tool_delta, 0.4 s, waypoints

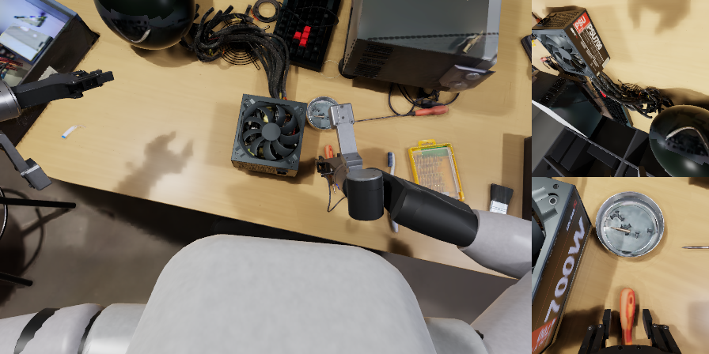R 157 811 202, -5 90 44, 99 0 12, 38. L -295 568 291, 67 52 53, -74 52 43, 33. Camera 834, 0 98 19, 100 0 0

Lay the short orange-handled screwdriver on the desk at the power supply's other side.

R497500504500500501462 L500500500500500500501
